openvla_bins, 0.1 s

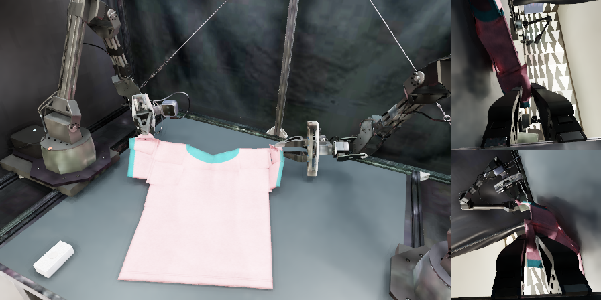R 146 -3 887, -99 0 16, 4 97 25, 11. L -226 -41 904, 37 58 -73, -1 -78 -62, 11. Camera 588, 2 -82 -57

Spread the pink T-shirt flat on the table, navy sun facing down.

128 128 129 128 128 128 0 128 128 127 129 128 128 0
